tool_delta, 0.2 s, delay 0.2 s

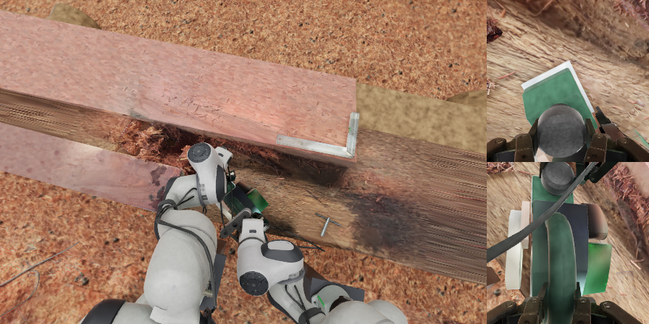R 21 908 -21, 0 90 43, 73 -29 62, 30. L -89 958 119, 11 98 -13, 96 -8 26, 52. Camera 1053, 0 98 22, 100 0 0

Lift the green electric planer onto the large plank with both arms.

R539538407501501501470 L497517396502503504459
